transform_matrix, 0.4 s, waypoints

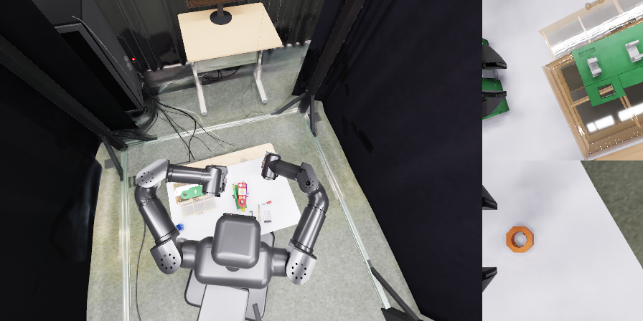R 485 -163 84, -1 1 -100, -99 16 1, 58. L 340 116 166, -3 -4 -100, 100 -7 -2, 24. Camera 66 -6 1294, 38 2 -92, 8 -100 2
right matrix: -0.165 -0.986 -0.006 0.485 -0.986 0.165 0.007 -0.163 -0.005 0.007 -1.000 0.084; gripper: 0.058
left matrix: 0.074 0.997 -0.027 0.340 0.997 -0.075 -0.036 0.116 -0.038 -0.024 -0.999 0.166; gripper: 0.024

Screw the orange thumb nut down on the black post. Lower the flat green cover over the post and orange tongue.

right matrix: -0.164 -0.986 -0.005 0.485 -0.986 0.164 0.007 -0.163 -0.006 0.006 -1.000 0.084
left matrix: -0.311 0.951 -0.001 0.326 0.951 0.311 0.003 0.253 0.004 0.000 -1.000 0.188; gripper: 0.023
